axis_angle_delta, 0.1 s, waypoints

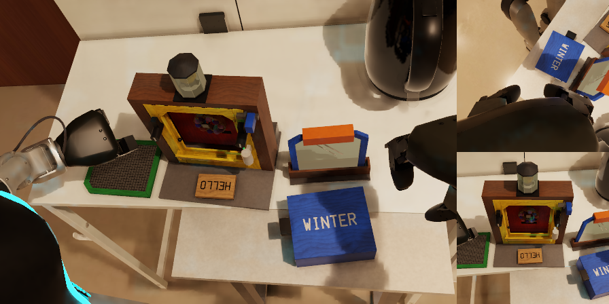R 253 -267 188, -25 25 -94, 74 67 -2, 33, tips -30 63 127, -28 104 123, -56 44 54. L 347 228 39, 45 19 -87, 37 -93 -1, 0, tips 5 84 126, 0 88 129, 43 41 59. Camera 22 -196 708, 44 27 -86, 21 -96 -20

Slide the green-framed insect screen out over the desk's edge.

right position: -0.1 0.0 0.0; rotation: 0.16 -0.70 0.69 0.5; gripper: 2.9; thumb: 0.0 -0.1 0.0; index: 0.0 0.1 0.0; middle: 0.0 0.0 0.0
left position: 0.1 0.0 -1.3; rotation: 0.71 0.14 0.69 0.3; thumb: 0.0 0.0 0.0; index: 0.0 0.0 0.0
